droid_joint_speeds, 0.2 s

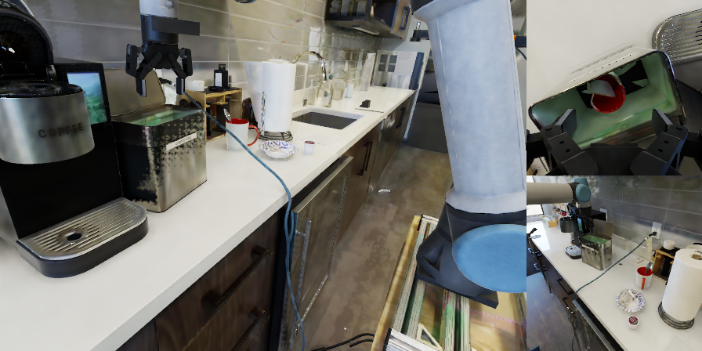R joints -177 -67 69 -97 -90 196, 673 169 268, 8 0 -100, 22 98 1, 85. Camera 124 636 378, 45 -79 -41, -85 -52 6

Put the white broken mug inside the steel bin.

done
